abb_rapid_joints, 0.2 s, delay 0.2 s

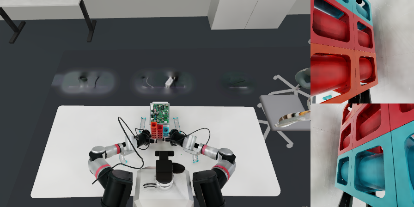R joints -53 -50 65 -89 157 -19 70, 429 -76 55, 53 53 -66, 79 -3 61, 16. L joints -58 52 -72 -86 -163 -12 -75, 426 88 50, 52 -54 -66, -76 7 -65, 0. Camera -89 17 1425, 51 2 -86, 0 -100 -2
T_ROB_R: MoveAbsJ [-53.2,-50.0,65.2,-89.1,156.6,-18.7,70.2], vmax, fine, tool0;
T_ROB_R: g_MoveTo 16.4;
T_ROB_L: MoveAbsJ [-57.7,51.5,-72.1,-85.7,-162.5,-12.0,-74.5], vmax, fine, tool0;
T_ROB_L: g_MoveTo 0.0;

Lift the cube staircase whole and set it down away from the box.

T_ROB_R: MoveAbsJ [-47.9,-51.3,62.0,-94.9,160.7,-19.8,71.0], vmax, fine, tool0;
T_ROB_R: g_MoveTo 16.0;
T_ROB_L: MoveAbsJ [-52.6,51.4,-68.1,-92.1,-166.6,-15.4,-74.6], vmax, fine, tool0;
